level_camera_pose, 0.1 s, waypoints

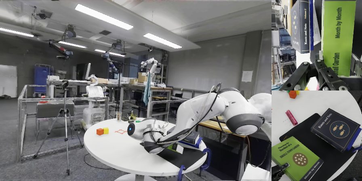R 214 417 908, 65 45 61, -27 89 -36, 48. Camera 549, 1 7 100, 100 -8 0
R554604477565545561473589464048

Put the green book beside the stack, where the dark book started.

R554605477565546560472588462009
